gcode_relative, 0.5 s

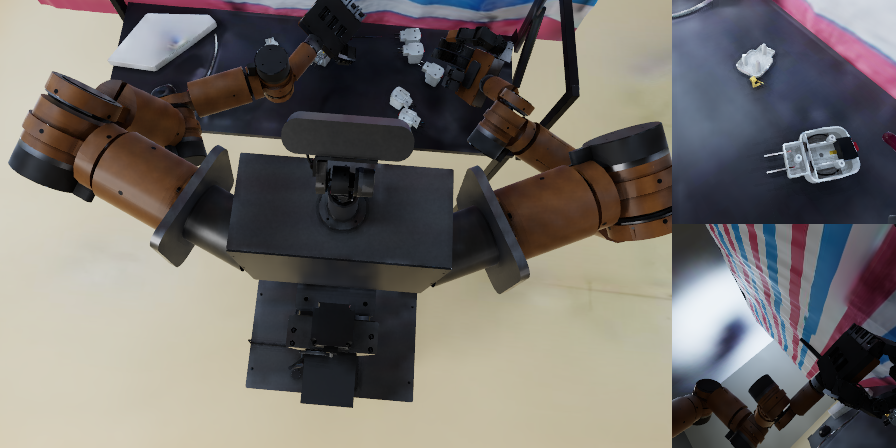R 514 -220 208, 35 86 37, -15 -34 93, 18, tips -96 -82 141, -83 -96 141, -59 -112 139, -37 -90 43, -19 -109 36. L 601 51 85, 30 16 -94, 95 2 31, 13, tips -99 82 141, -89 104 141, -54 105 136, -36 90 44, -19 109 34. Camera -296 -2 1281, 27 1 -96, 8 -100 1

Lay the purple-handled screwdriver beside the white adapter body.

T1 G91 G1 X0.0 Y0.0 Z0.0 A0.0 B0.0 C0.0 S16.5
T2 G91 G1 X4.2 Y0.4 Z-9.2 A0.0 B0.0 C0.0 S12.2
